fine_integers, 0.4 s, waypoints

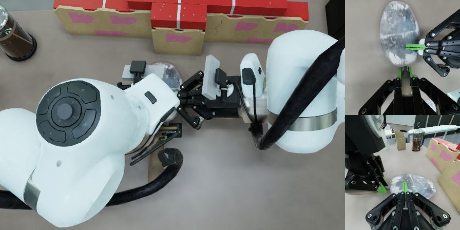R 499 14 55, 17 91 -38, 98 -19 -2, 0. L 426 38 49, 12 -20 -97, -9 -98 19, 23. Camera 300 5 650, 27 0 -96, -5 -100 -1
49890,1381,5548,-16618,-13517,-10961,0,42646,3842,4890,29368,-1185,1930,2275

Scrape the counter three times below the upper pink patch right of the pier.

44387,1241,7141,-16651,-13499,-10962,43,36485,4478,5450,29360,-1255,1828,16
